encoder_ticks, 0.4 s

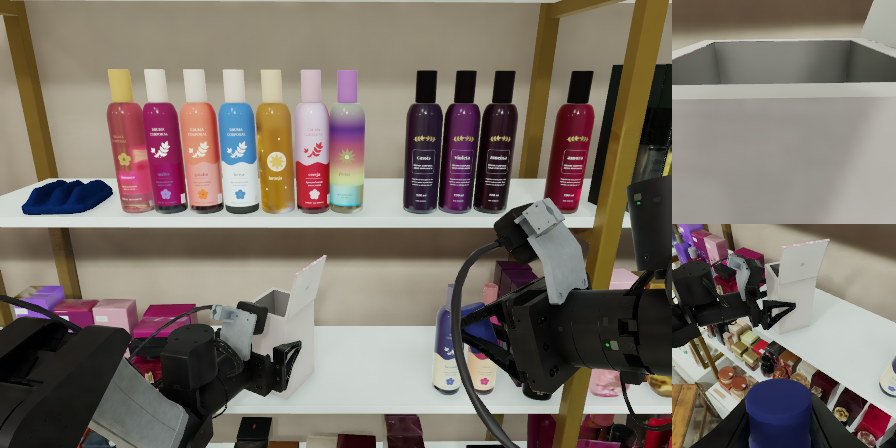R joints 4 50 73 -50 -33 -15, 239 -140 280, 71 59 -38, 64 -77 -1, 25. L joints -12 113 54 57 17 0, 514 88 84, 87 -49 -2, -49 -87 1, 82. Camera -124 -7 498, 95 -1 -32, -1 -100 0
2097,2617,2877,1482,1678,1879,25,1910,3335,2666,2701,2246,2049,82

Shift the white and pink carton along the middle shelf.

2097,2617,2877,1482,1678,1879,0,1916,3194,2588,2643,2255,2061,70
